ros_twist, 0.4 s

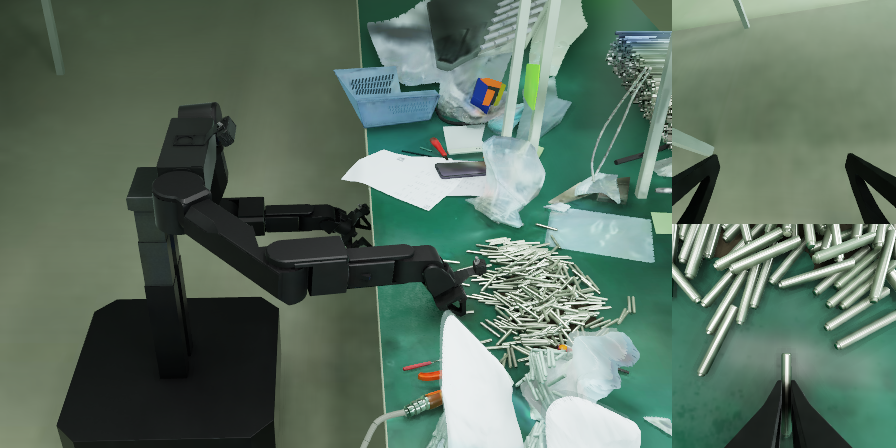R 759 -394 13, 51 6 -86, 13 -99 0, 6. L 601 283 -261, 82 11 -56, 2 -99 -16, 99. Base. Camera 431 -1785 1212, 2 82 -56, 100 -3 0

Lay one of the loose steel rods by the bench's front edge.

right_twist: {linear: {x: -0.039, y: 0.000, z: 0.025}, angular: {x: -0.01, y: 0.08, z: -0.16}}
right_gripper: {position: 0.000}
left_twist: {linear: {x: 0.000, y: 0.000, z: 0.000}, angular: {x: 0.00, y: 0.00, z: 0.00}}
left_gripper: {position: 0.099}
cmd_vel: {linear: {x: 0.000, y: 0.000}, angular: {z: 0.002}}
